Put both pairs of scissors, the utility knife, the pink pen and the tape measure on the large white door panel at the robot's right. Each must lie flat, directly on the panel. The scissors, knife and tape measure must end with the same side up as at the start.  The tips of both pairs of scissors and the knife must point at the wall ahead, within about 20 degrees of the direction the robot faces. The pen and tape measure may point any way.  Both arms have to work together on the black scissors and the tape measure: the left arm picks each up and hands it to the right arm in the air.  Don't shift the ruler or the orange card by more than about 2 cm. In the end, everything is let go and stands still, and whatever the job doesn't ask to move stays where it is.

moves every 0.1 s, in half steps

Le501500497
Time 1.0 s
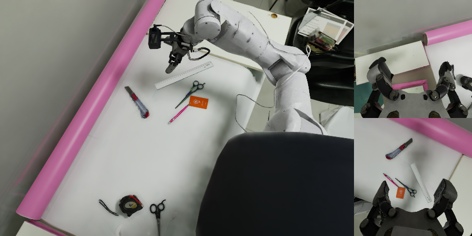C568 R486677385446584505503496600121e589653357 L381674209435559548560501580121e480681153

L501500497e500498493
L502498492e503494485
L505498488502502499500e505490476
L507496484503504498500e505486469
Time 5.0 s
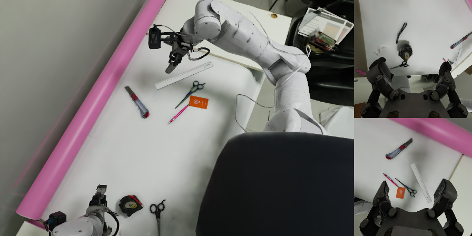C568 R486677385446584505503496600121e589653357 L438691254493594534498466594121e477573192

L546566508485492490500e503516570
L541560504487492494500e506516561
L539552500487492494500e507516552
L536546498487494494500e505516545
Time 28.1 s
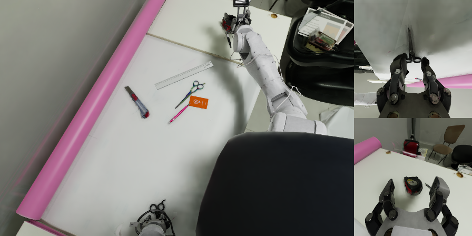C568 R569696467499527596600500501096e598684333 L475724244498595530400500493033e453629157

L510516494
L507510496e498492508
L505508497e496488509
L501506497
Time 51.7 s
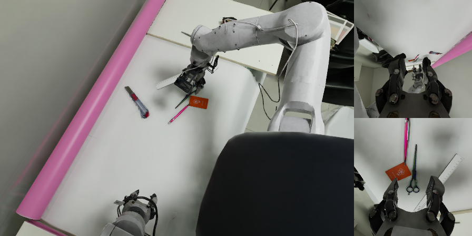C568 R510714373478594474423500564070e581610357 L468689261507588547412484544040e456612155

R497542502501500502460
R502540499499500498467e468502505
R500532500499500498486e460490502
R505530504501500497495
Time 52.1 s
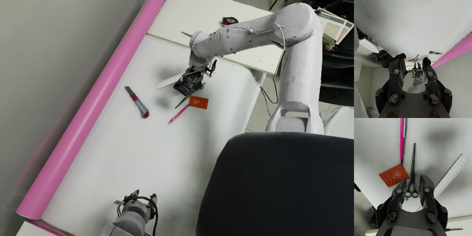C568 R509721373478594474423500564031e576611358 L468689261507588547412484544040e456612155

R505530501
R500522500e475496501
R500518500e469490499
R505516501
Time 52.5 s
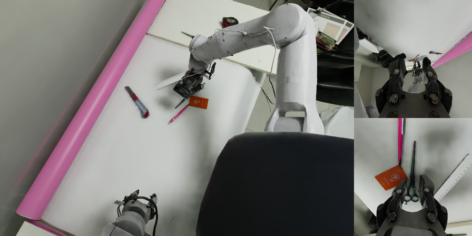C568 R509726373478594474423500564030e572611359 L468689261507588547412484544040e456612155

R505512501
R501508502
R498506501e477490497
R500506500e475488496
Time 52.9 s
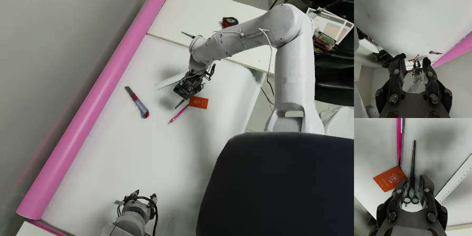C568 R509727373477594474423499564030e569611359 L468689261507588547412484544040e456612155

R505508501
R504508502
R501506502
R501506502
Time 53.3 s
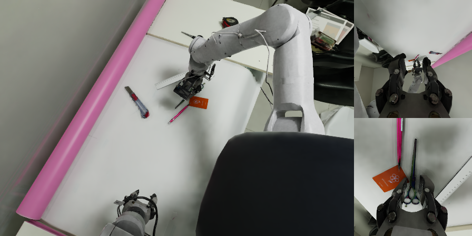C568 R509728373478594474423500564031e568610358 L468689261507588547412484544040e456612155

R501506502e489496497
R503504501e489494497
R504504502
R504506502
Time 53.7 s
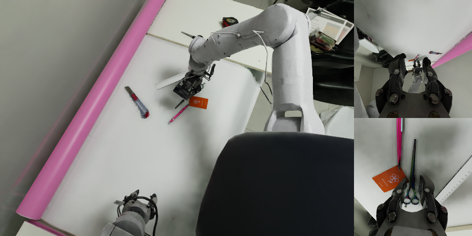C568 R509728373478594474423500564031e566610358 L468689261507588547412484544040e456612155

R504506502
R504504502
R504504502
R504504502
R504504502
R504504502
R504504502
R504504502
R505504501502500499469
R505504501502500499469
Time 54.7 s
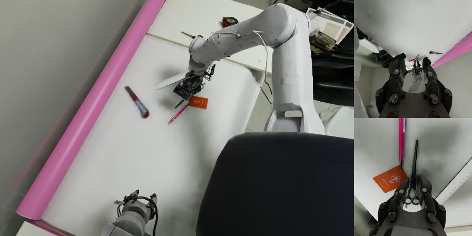C568 R509728372478594473423500564015e566609358 L468689261507588547412484544040e456612155

R503504505503500501481
R504504502502500499490
R504504502500500500490
R504504502500502500490
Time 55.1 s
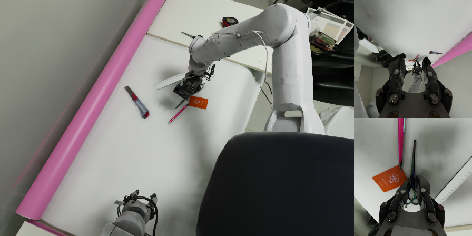C568 R509728372478594473423500564010e566609358 L468689261507588547412484544040e456612155

R504502502
R504500502
R504500502
R504500502
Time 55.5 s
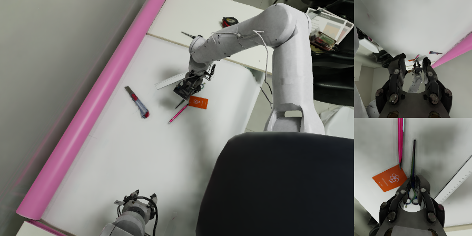C568 R509728373478594474423500564010e567609358 L468689261507588547412484544040e456612155

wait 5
R503478501
R505454501
R518430515501510502490
R532418528503518501490
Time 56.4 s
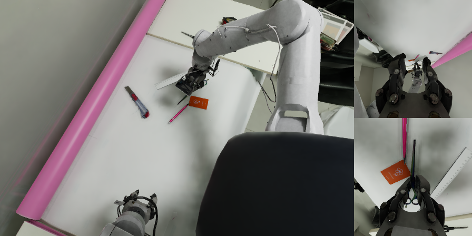C568 R513718374477594475427500568010e571603355 L468689261507588547412484544040e456612155

R546420536503522501490e529432462
R550424538503524501490e523434459
R533456525503516501490
R508484507
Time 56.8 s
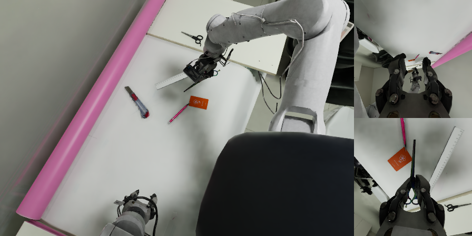C568 R521707380474594479436499577010e576593350 L468689261507588547412484544040e456612155

hold
R497498502
R497498502
hold
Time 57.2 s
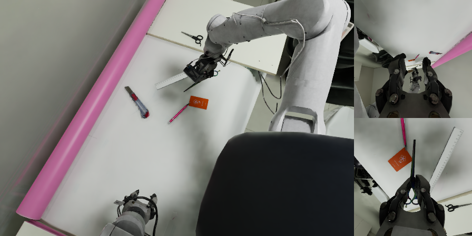C568 R521707380474594479436499577010e576593349 L468689261507588547412484544040e456612155

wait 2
R512500509500506500490
R527500519500512500490
R546500531502520499490
R553500536503526501490e506488490
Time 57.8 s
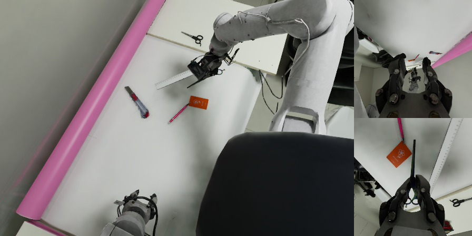C568 R527707384471594482445499583010e578592349 L468689261507588547412484544040e456612155

R559502538502528499490e504488491
R563502537501526497490
R560502539502526499490
R558500540503528501490
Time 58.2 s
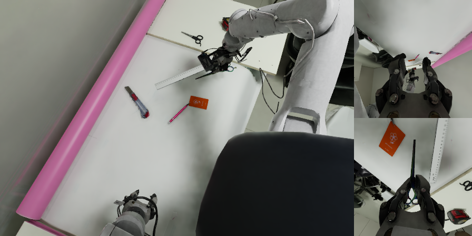C568 R539707392469594489462498592010e580591347 L468689261507588547412484544040e456612155

R559502538500526500490
R562502538500526500490
R561502537500528500490
R561502537502528499490
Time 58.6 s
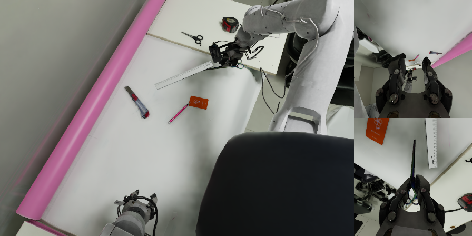C568 R551708400467594496481497598010e582592347 L468689261507588547412484544040e456612155

R561502537502526499490
R562504538500526500490
R561504537500526500490
R561502537502526499490
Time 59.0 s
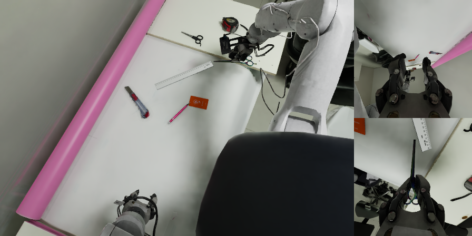C568 R563708408467594503499496600010e584593348 L468689261507588547412484544040e456612155

R561502537500526500490
R562504536500528500490
R562504536502528499490
R562504536501526497490
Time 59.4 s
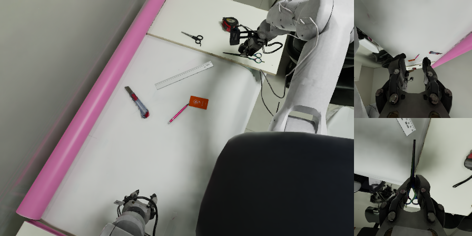C568 R574708416467594511519495598010e586596350 L468689261507588547412484544040e456612155

R564508535499526498490
R564512535499526498490
R563518533501526497490
R560520532502524499490
